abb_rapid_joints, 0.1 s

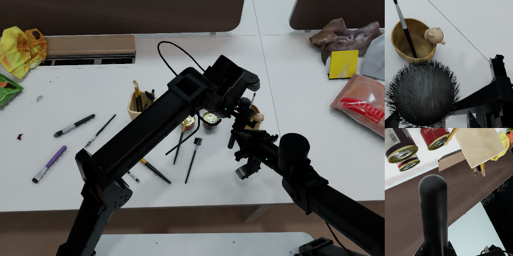R joints 20 71 27 27 -20 -160, 331 -118 153, 70 65 -29, -49 74 46, 16. L joints -47 129 136 -65 11 -6, 353 -116 201, 18 -52 -84, -71 -66 25, 52. Camera -10 7 849, 45 0 -89, -1 -100 0
T_ROB_R: MoveAbsJ [19.8,71.5,26.8,27.4,-20.4,-160.3], vmax, fine, tool0;
T_ROB_R: g_MoveTo 15.9;
T_ROB_L: MoveAbsJ [-46.6,129.3,135.7,-65.2,11.0,-6.0], vmax, fine, tool0;
T_ROB_L: g_MoveTo 52.3;

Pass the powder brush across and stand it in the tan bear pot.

T_ROB_R: MoveAbsJ [19.7,71.8,26.5,29.8,-20.9,-161.3], vmax, fine, tool0;
T_ROB_R: g_MoveTo 0.0;
T_ROB_L: MoveAbsJ [-46.7,129.7,135.3,-63.7,10.9,-6.1], vmax, fine, tool0;
T_ROB_L: g_MoveTo 42.8;
